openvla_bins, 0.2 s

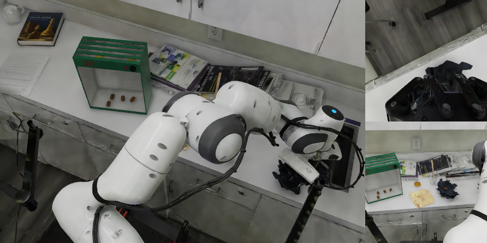R 407 216 1224, -9 72 69, -63 -58 52, 31. Camera 1227, 0 -60 -80

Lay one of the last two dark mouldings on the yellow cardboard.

128 128 128 128 128 128 0
